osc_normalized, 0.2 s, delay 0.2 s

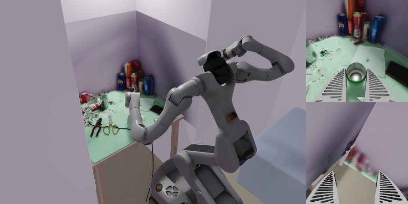R 330 -323 369, 78 1 -62, 34 -84 42, 119. L 573 132 88, 60 -46 -66, -60 -80 1, 59. Camera -798 1073 1244, 64 -53 -56, -64 -77 0

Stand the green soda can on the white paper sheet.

[0.000, 0.000, 0.000, 0.000, 0.000, 0.000, -0.99, 0.096, -0.159, -0.003, 0.000, 0.000, 0.000, 0.10]
